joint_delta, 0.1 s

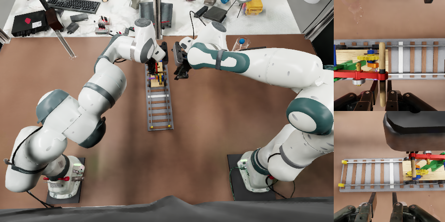R joints 56 5 -17 -121 32 136 -76, 439 -91 265, -2 42 -91, 100 5 0, 29. L joints 90 -45 -118 -88 -44 110 67, 503 39 212, 1 -7 -100, -100 -6 0, 19. Camera -154 -9 1117, 41 -2 -91, -3 -100 2

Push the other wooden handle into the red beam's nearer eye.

R500500500500500500500501 L498502502498501500500511
